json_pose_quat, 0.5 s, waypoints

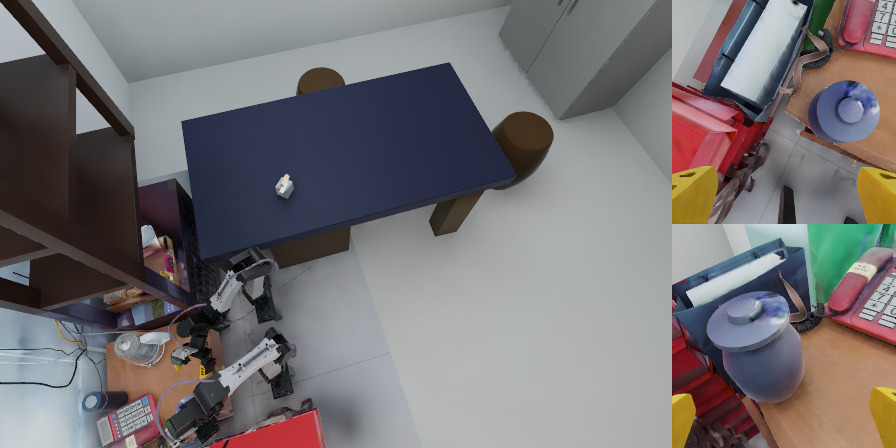R 284 82 172, 48 81 -34, 82 -55 -15, 93. L 232 258 319, 46 22 -86, 43 -90 0, 70. Camera -202 286 1568, -12 -40 -91, -96 29 0
{"right": {"position": [0.284, 0.082, 0.172], "rotation": [0.324, -0.743, -0.346, -0.473], "gripper": 0.093}, "left": {"position": [0.232, 0.258, 0.319], "rotation": [0.056, -0.941, -0.211, -0.258], "gripper": 0.070}}

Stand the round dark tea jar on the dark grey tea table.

{"right": {"position": [0.294, 0.158, 0.148], "rotation": [0.337, -0.654, -0.415, -0.535], "gripper": 0.094}, "left": {"gripper": 0.071}}
